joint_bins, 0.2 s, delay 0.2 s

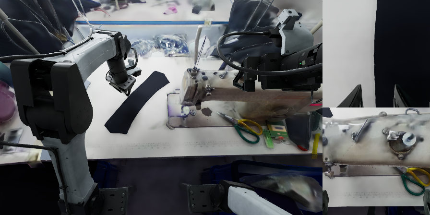R joints -12 76 97 -85 -6 -10, 269 -250 306, 45 1 -89, 0 -100 -1, 98. L joints -10 127 107 -73 -2 23, 414 141 62, -4 3 -100, -55 -84 -1, 34. Camera 64 -1 561, 47 -3 -88, -3 -100 2

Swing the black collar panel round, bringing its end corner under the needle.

128 128 128 128 128 128 255 128 128 128 129 128 128 87
